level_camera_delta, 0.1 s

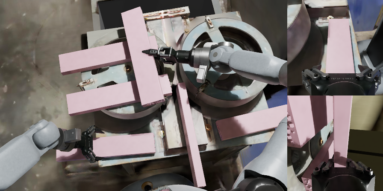R 9 1038 515, -95 24 20, -25 -97 -2, 31. L -158 1216 190, 59 81 3, 9 -3 -100, 101. Camera 1255, 0 95 32, 100 0 0

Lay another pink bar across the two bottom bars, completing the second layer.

R501506500500500500469 L500506499500500500501
